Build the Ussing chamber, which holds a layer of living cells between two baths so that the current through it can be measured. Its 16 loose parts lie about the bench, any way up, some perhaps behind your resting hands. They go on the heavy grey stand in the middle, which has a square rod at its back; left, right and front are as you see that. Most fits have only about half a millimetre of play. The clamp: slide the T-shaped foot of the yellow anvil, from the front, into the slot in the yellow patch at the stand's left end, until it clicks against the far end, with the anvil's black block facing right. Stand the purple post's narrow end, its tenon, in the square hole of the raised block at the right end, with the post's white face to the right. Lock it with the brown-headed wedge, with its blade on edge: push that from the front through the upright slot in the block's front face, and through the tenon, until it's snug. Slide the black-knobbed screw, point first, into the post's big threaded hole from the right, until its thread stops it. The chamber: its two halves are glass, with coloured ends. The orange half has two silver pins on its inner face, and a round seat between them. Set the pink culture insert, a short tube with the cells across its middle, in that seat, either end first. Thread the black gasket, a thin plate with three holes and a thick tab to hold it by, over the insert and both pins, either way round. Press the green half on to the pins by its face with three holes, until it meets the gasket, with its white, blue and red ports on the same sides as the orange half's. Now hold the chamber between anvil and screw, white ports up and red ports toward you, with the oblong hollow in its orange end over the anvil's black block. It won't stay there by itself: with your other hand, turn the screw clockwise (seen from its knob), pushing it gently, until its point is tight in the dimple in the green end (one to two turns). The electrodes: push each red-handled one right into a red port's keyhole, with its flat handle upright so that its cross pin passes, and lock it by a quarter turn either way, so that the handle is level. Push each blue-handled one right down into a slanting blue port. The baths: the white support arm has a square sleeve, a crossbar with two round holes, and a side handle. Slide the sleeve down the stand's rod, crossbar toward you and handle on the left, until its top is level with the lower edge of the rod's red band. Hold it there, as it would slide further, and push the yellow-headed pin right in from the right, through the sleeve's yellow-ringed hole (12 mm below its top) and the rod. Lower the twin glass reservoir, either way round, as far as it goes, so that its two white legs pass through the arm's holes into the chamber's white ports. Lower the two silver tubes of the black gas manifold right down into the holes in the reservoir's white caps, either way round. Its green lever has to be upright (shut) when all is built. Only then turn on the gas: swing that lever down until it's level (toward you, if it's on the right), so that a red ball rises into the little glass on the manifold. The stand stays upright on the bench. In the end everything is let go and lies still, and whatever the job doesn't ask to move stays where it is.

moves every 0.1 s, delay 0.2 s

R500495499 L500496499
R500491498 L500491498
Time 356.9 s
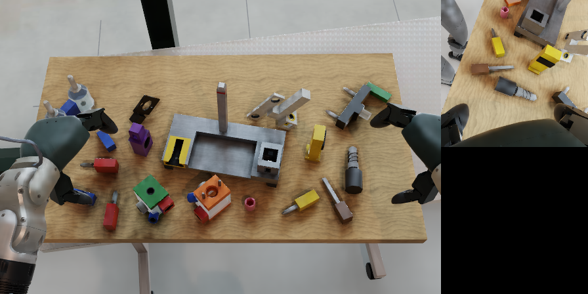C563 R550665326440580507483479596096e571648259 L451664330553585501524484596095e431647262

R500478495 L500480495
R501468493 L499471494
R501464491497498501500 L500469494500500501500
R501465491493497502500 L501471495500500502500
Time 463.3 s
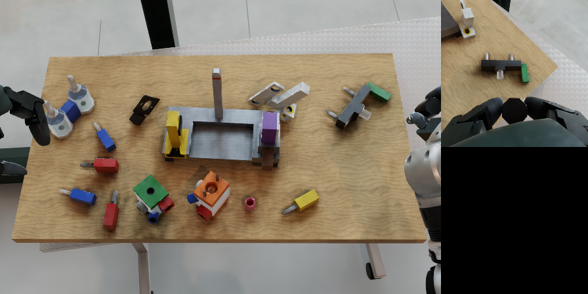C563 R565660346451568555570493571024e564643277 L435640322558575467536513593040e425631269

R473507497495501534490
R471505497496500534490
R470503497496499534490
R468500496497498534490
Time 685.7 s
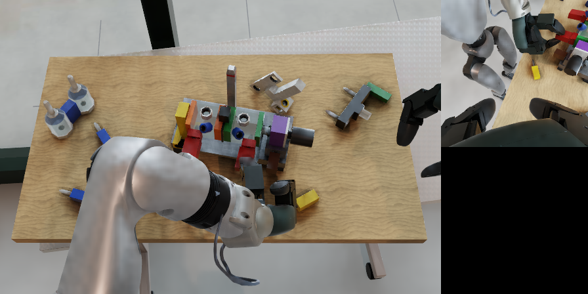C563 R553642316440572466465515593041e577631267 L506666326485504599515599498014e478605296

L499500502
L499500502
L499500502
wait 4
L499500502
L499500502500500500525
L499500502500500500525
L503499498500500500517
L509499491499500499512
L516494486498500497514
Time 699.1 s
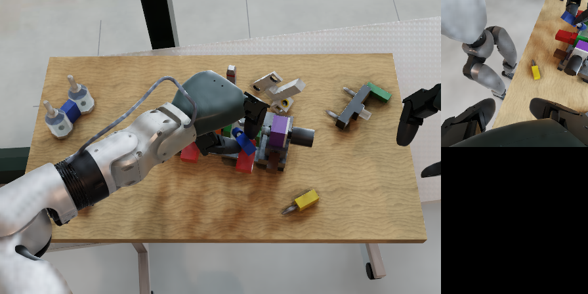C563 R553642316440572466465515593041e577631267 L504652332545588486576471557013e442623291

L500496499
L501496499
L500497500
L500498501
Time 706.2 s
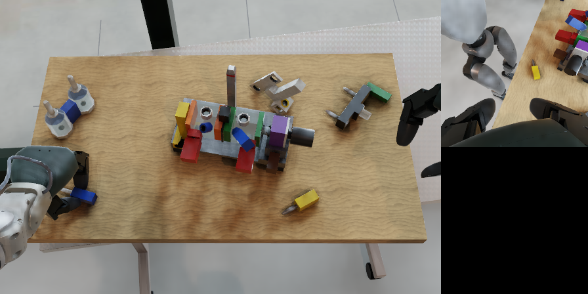C563 R553642316440572466465515593041e577631267 L438677323524597496526498597014e422621266

L500502498499500500490
L501498498
L500493498
L501487499
L502481501
L503485503
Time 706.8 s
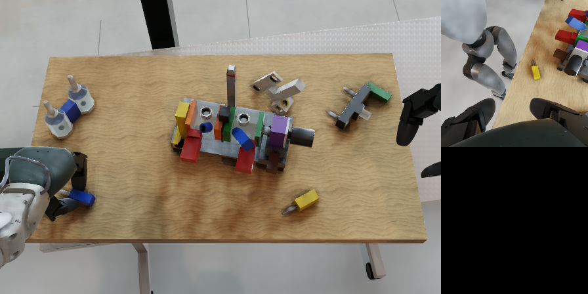C563 R553642316440572466465515593041e577631267 L437675322522597494526500597013e422619266

L503491503
L502496503
L503496503
L502496503
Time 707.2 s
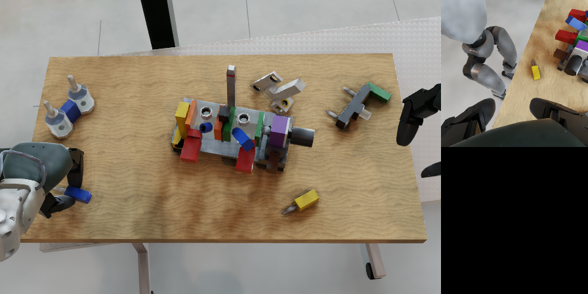C563 R553642316440572466465515593041e577631267 L437673322522597494526500597013e422618265

L502496503
L502497502
L501498501
hold
hold
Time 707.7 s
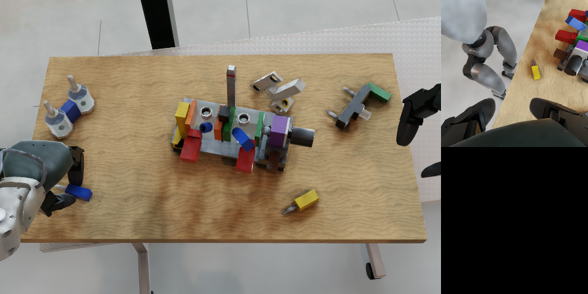C563 R553642316440572466465515593041e577631267 L438673323523597495526499597013e422618265

hold
hold
R497497500502499500491 L502498500497500498490
R493495500504499499491 L505496500494501496490
R482489500507498499495 L514490499488501493490
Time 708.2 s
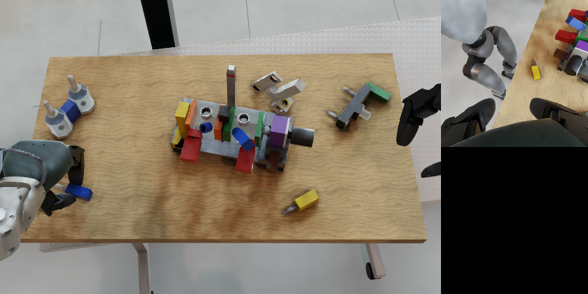C563 R553642315440572466465515593041e577631267 L438672323523597495526499597013e422617265

R473483500509498499500 L521485498484500491490
R460476500512498499500 L534476497479500489490
R452472499513498498500 L543471496476501487490
R446472499513498497500 L551466495474501486490
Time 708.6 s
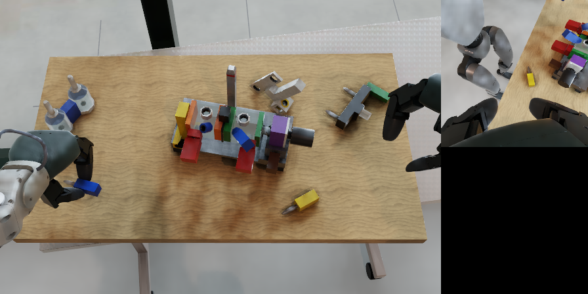C563 R544636316441576472462505592037e576629270 L445667323532592479527513596013e423616268

R444473499512498497500 L552464493472500486490
R446477499511499498500 L553462493472500486490
R449481500510500498500 L552462493472499486490
R455487501508501498500 L551462495472498486490
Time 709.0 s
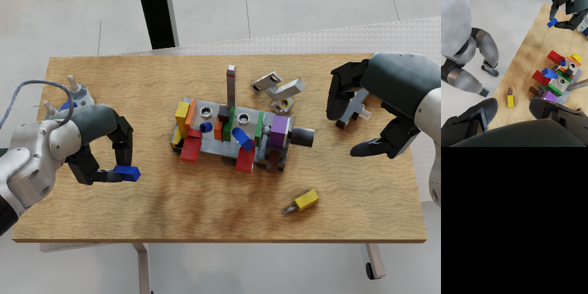C563 R522623315445582484456488589037e569623281 L467652322547571448535539585013e429614279

R460492502508501498500 L550461496472498486490
R470501503507502498500 L548463496473498486490
R476506503507501498500 L545464497474498487490
R485508503505502499500 L538469497476498488490
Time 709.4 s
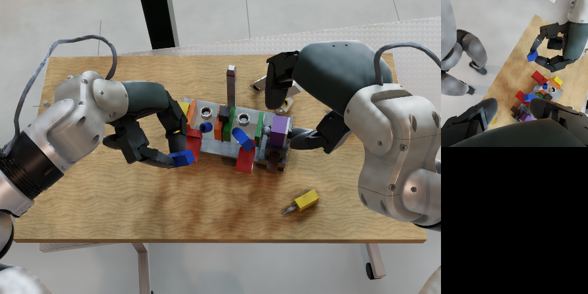C563 R509620315446584490454481587037e562618289 L484641320556547431542555572013e438612288

R491507503503501500500 L533472498478499489490e530498516
R496504503 L525479499481499490490
R498501503 L520482500484499492490
R499499502 L511488502489499494490
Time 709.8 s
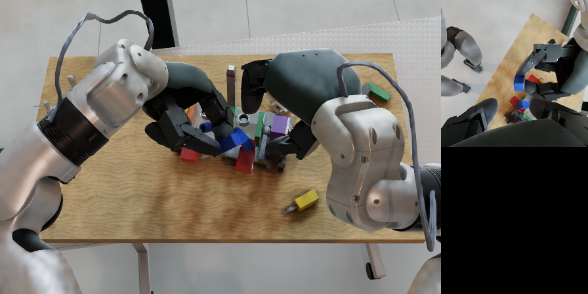C563 R505623315447585492454479586037e559618291 L498632318561517422551566555013e448611294

R499499502 L508492500492500495490
R499499502 L504496500495500497490
R499499502 L503498499
R500499502 L502499499
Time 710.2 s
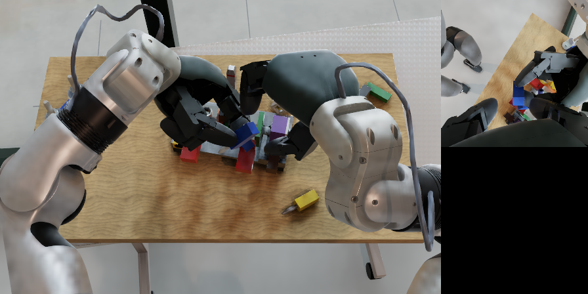C563 R505623315447585493454479586037e559618292 L501629318563506422554569549013e452611296

L502499499
L502499499
L502499499
hold
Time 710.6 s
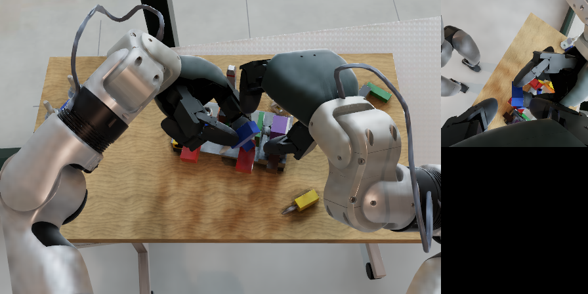C563 R505623315447585494454478586037e558618292 L501629318563505422554569548013e453611296

hold
hold
hold
R497502501498501498500
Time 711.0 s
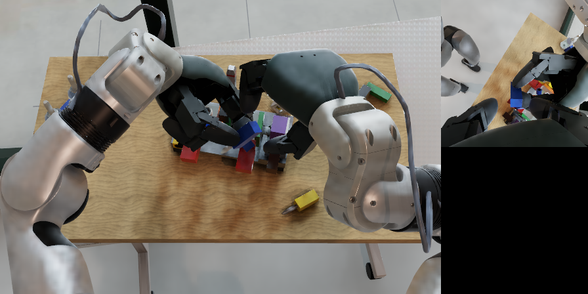C563 R505623315447585494454478586037e558618292 L501629318562505422554569548013e453611296

R495504502497501497500
R496504501497501498500
R498506500
R497506499
R496507499
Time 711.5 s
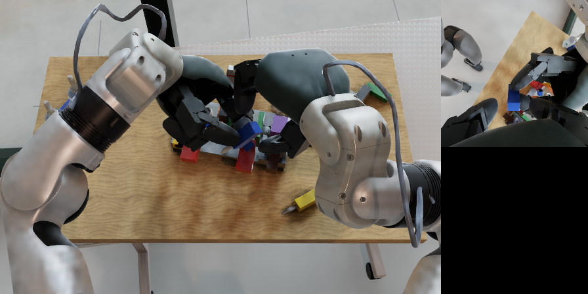C563 R503624316449586492454481587037e557617293 L501629318562505422554569548013e453611296

R497506499
R498505500
R500502500500500500488
R500501500500500500488
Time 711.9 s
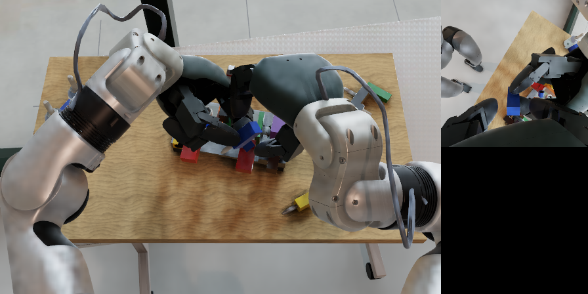C563 R502626316449586492455481587037e556618293 L501629318562505422554569548013e453611296

R500500500500500500491
R500500500
hold
hold
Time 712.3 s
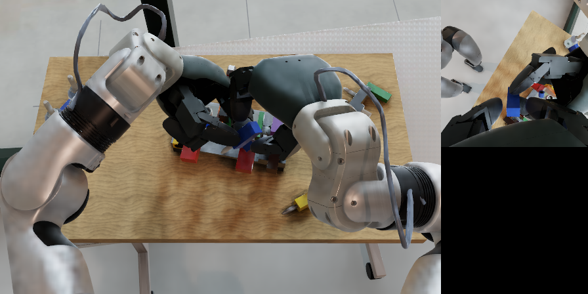C563 R502626316449586492455481587026e556618293 L501629318562505422554569548013e453611296

hold
R500500500500500500476
R500500500500500500476
R500500500500500500486
R500500500500500500491
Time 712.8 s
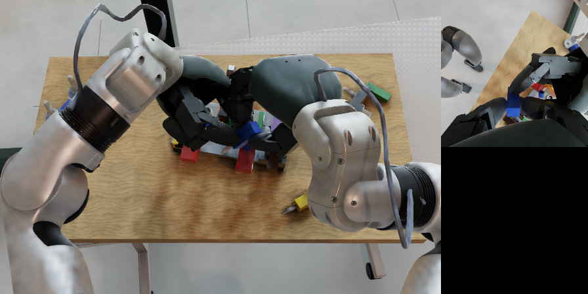C563 R502626316449586492455482587013e556618293 L501629318563505422554569548013e453611296

R500500500500500500491
R500500500500500500491
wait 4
L500501500500500500526
L500501500500500500526
L497500504500500500519
L493500509500500500513
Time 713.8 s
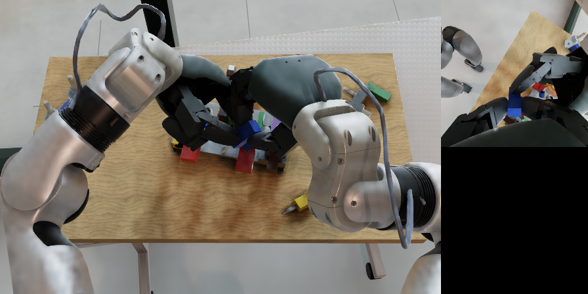C563 R502626316449586492455481587013e556618293 L501629318563505422554569548020e453611296

L485501515504499502509
L478502519507499503507
L465505515514498504506
L455508511519497506506
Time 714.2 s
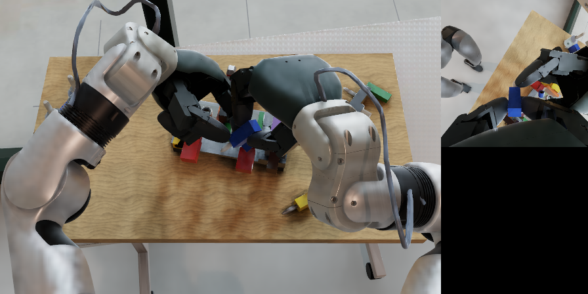C563 R502626316449586492455481587013e556618293 L496629323562508422554567551028e450611295

R500497500502499497491 L443512504523497507506
R499494500503497494491 L440514499525499507505
R495492502508493486491 L435515496527499508505
R491493504512490479491 L437514495527500508505
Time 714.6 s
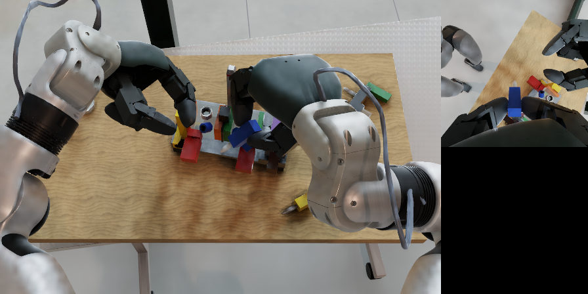C563 R502625315452587493453480586013e555616293 L477633326566529431545558568028e440611289

R488498506515488474491 L438513494527500508505
R486503507516488473491e484487505 L440512494527501507505
R483508507516487472491e481491506 L447510495525501507505
R482509508517486472491 L454507496523500506505
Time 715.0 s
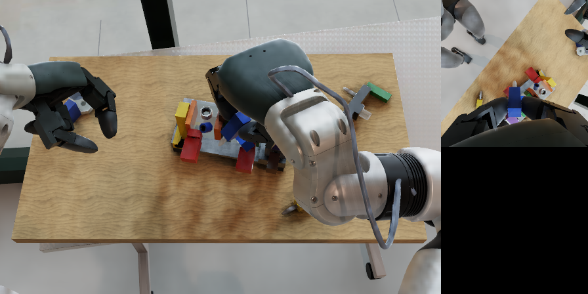C563 R499624317477597503436482575013e551610294 L452638324564555446538539584028e427612276

R483511509517486472491 L463505498520499505505
R482513510517486472491 L469504498518499504505
R482516510518487472491 L480501499514499503505
R482517510518487472491 L487499499511499503505
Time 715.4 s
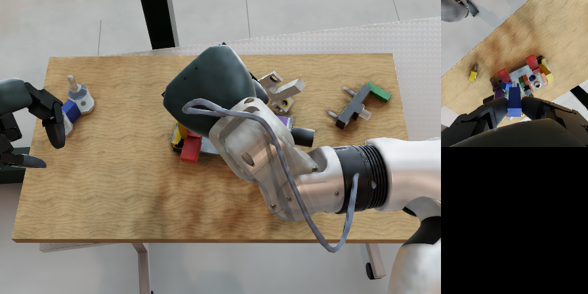C563 R492628320512596525418496557013e543606296 L438641322559571462536520591029e423612267

R483519510518487472491 L494498500507499501505
R484521511518486472491 L497499500503499500505
R485524512518486472491 L498499500
R486526512518487472491 L498499499
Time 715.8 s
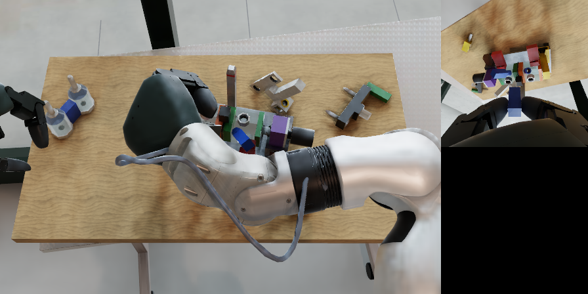C563 R487634323534583545411512544013e535605297 L435641322558575467535513593029e422612265

R489528512517488473491 L498499499
R493529513517488475491 L498499499
R498527512514491480491 L498499500
R502525510511493485491
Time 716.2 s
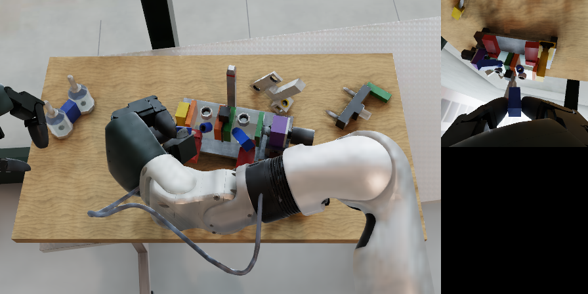C563 R483644327548555568412536532013e527607297 L435640322558575468535513593029e422612265

R504518509506497491491
R504511507503499496491
R503505505
R501502503
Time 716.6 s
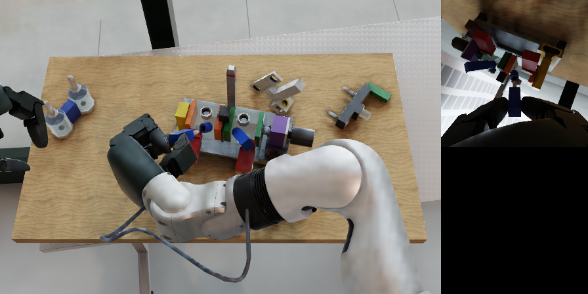C563 R484650330549546574415543530013e524610297 L435640322558575468535513593029e422612265

R500500502
hold
hold
hold
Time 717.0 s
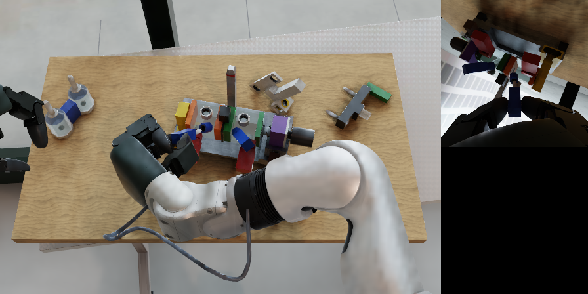C563 R484650330550545574415543530013e524611297 L435640322558575468535513593029e422612265

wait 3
R501500501
R502500502
R502500502
R502500502
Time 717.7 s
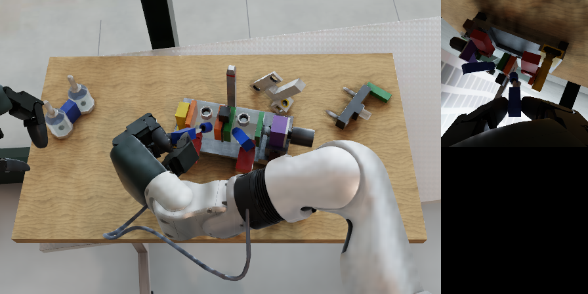C563 R484651331549545574415543530013e524611297 L435640322558575468535513593029e422612265

R502500502
R503501502
R503501503
R503501503
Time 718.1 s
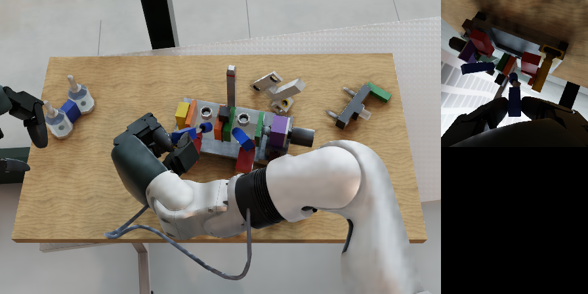C563 R484651331549545574415543530013e525611297 L435640322558575468535513593029e422612265

R503501503
R503501503
R504502504
R505504505
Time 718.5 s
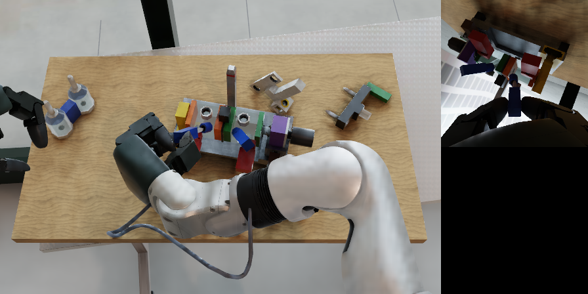C563 R485651332549545574415543530013e525612297 L435640322558575468535513593029e422612265

R504503504
R502502502
hold
hold
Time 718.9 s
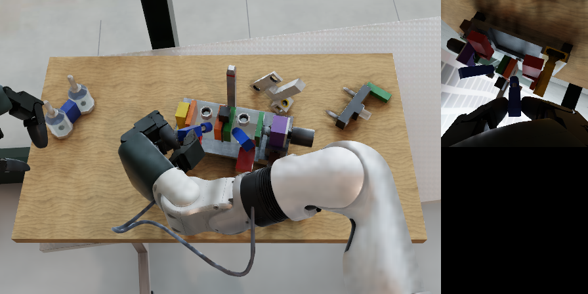C563 R486652333550545574415543531013e526612297 L435640322558575468535513593029e422612265

R502502502
R504504503
R504505505
R505505505
R504504504
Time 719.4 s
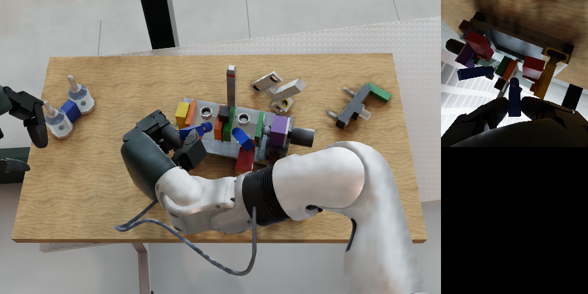C563 R487653333550545574415543531013e526613297 L435640322558575468535513593029e422612265

R504504504
R504503503
R502502502
R502501501
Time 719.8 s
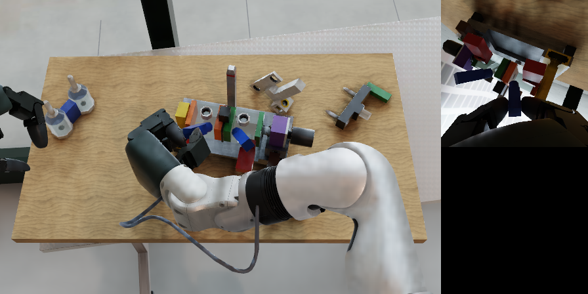C563 R487654334549545575415543530013e527613297 L435640322558575468535513593029e422612265

R502501501
R502501501
R502501501
R502501501
R502501501
R502501501
R502501501
R502501500
R502501500
R502501500
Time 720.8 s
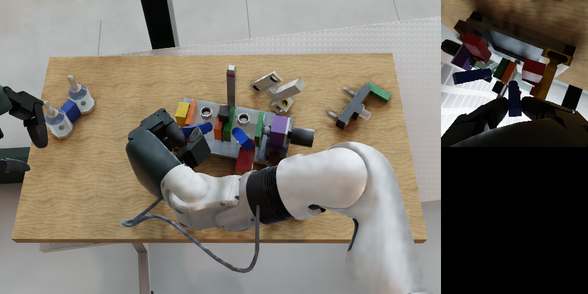C563 R487654335549545575415543530013e527614298 L435640322558575468535513593029e422612265

R502501500500501500534
R502501500500501500534
R499499496500501500526
R490493492500499501518
R487488486499499502512
R484484482498498504509
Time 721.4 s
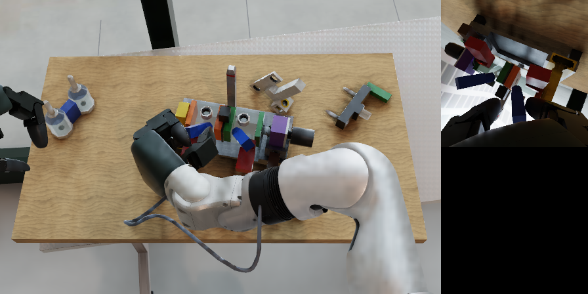C563 R489655334552544573416544532033e527613297 L435640322558575468535513593029e422612265

R489480487492499509494
R494475493488500513493
R503471505482500519500
R508468513479500523500
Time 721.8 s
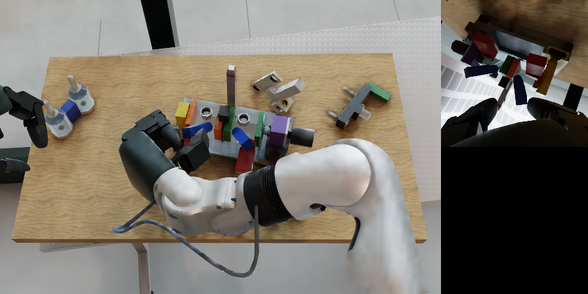C563 R487649331549552570414540531035e530610297 L435640322558575468535513593029e422612265

R513471520477500525500
R513474523476499526500
R514482525476499526500
R513486526477499526500
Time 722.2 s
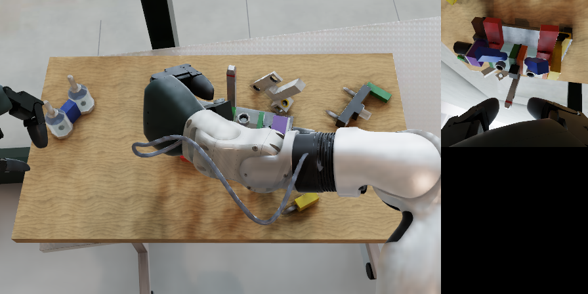C563 R494641339534579551406523527033e540606297 L435640322558575468535513593029e422612265

R509496522480499523500
R507503518484499520500
R501509512490499514500
R497512507494499510500
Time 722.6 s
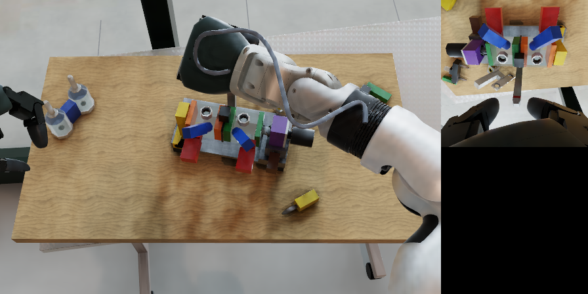C563 R500642347513595529404506526033e545608296 L435640322558575468535513593029e422612265

R493509503498498506500
R493505502499499504500
R493499500500498503500
R494497500
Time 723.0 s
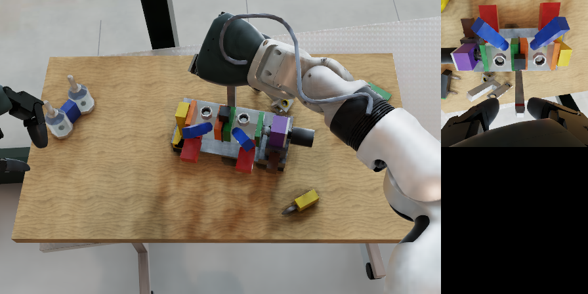C563 R501647349507597523403501526033e544611297 L435640322558575468535513593029e422612265

R494496499
R494495499
R493495498
R493495498
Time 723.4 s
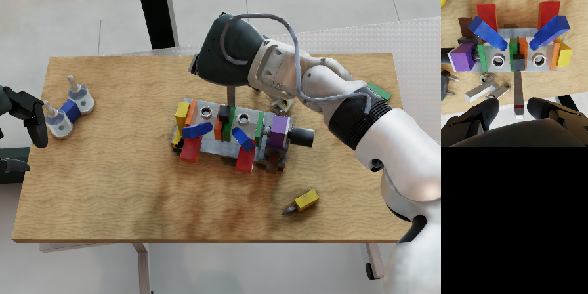C563 R501648350506597523403500525033e544611297 L435640322558575468535513593029e422612265

R494495499
R495496500
R497497500
R498497500
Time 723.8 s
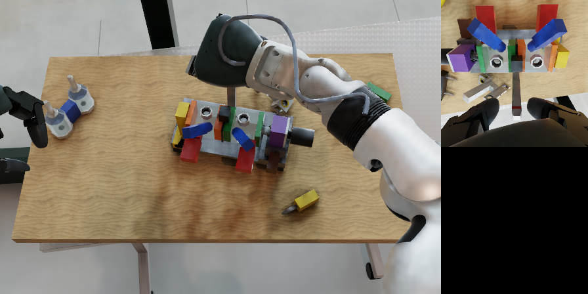C563 R500647349506597523403500524033e543611297 L435640322558575468535513593029e422612265

hold
hold
hold
hold
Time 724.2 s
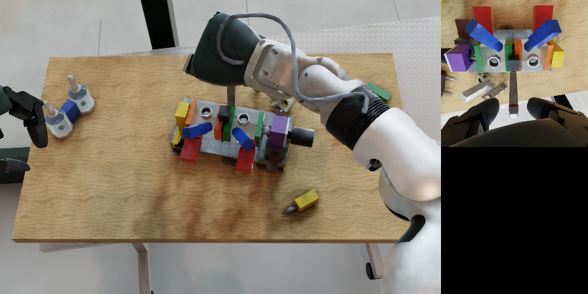C563 R499646349504597523403499524033e543611297 L435640322558575468535513593029e422612265

R501505501
R501511503
R501515504
R503517504
R504519505501501497500
R505521506501500497500
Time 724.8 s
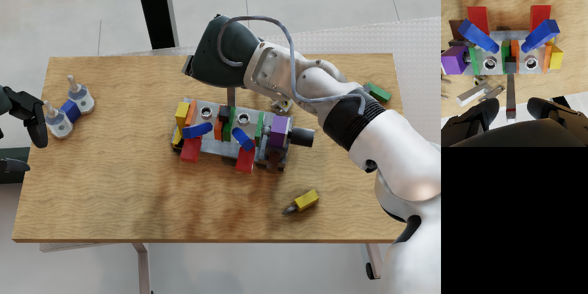C563 R498650350502597522403496524033e542613297 L435640322558575468535513593029e422612265

R505522506501500497500
R506523506501500497500
R504517504501500496500
R504511503501500496500
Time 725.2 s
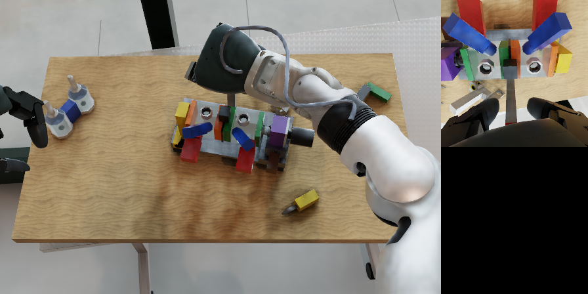C563 R499656352502597523403496525033e540616298 L435640322558575468535513593029e422612265

R504507501501499497488
R503506500501499497488
R503506499500499497492
R503505500500499497500
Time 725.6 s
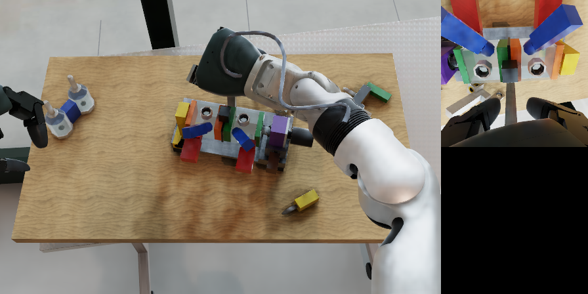C563 R499657352502597523403496526025e539618298 L435640322558575468535513593029e422612265

R503505500500499497500
R503504500
R501502499
R500501499500499499479
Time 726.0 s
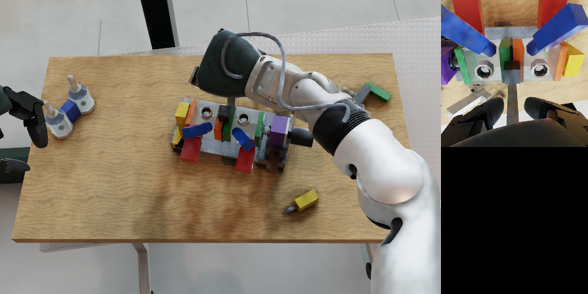C563 R500658353504597523403498525023e539618298 L435640322558575468535513593029e422612265

R500501500500500500479
R501500500500500500488
R499499500501500501493
R499499500500500501493
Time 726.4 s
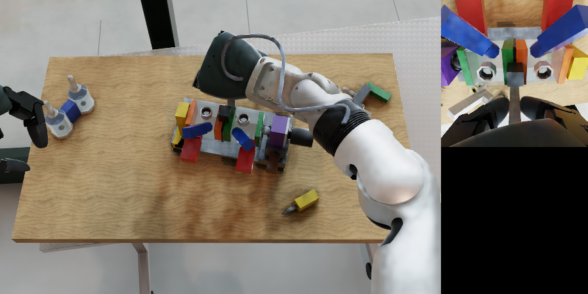C563 R500659352506597523403500525011e539618298 L435640322558575468535513593029e422612265

R499499501500500500493
R498499497
R496499494
R493499489
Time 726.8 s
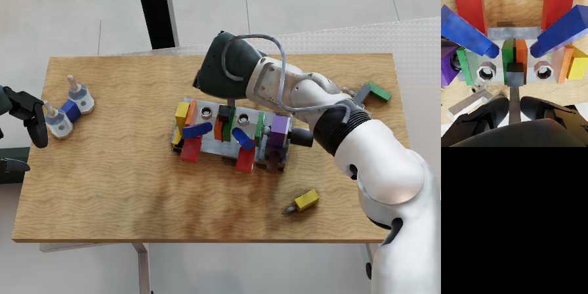C563 R500659352505597523403499525011e540618298 L435640322558575468535513593029e422612265

R492499484500498500493
R490499482
R489501481498496500493
R489503483497496500493
